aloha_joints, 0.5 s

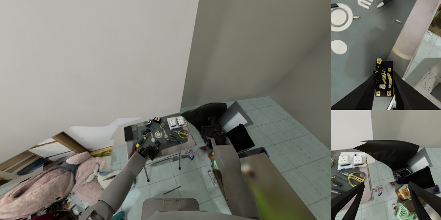R joints 6 -7 0 98 0 -39 0, 599 -274 247, 80 -6 -60, 2 -99 12, 89. L joints 1 21 -29 -74 -5 32 27, 485 134 22, 34 -34 -88, -72 -69 -1, 33. Torso joints -240. Base. Camera 160 59 970, 64 -1 -77, -1 -100 1
[0.023, 0.371, -0.503, -1.296, -0.091, 0.564, 0.465, 0.36, 0.101, -0.130, 0.007, 1.705, -0.001, -0.683, -0.001, 0.99, -0.240, 0.000, 0.000, 0.000]

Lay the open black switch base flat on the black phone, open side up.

[0.000, 0.411, -0.487, -1.441, -0.087, 0.665, 0.490, 0.00, 0.101, -0.130, 0.007, 1.705, -0.001, -0.683, -0.001, 0.99, -0.240, 0.000, 0.000, 0.000]
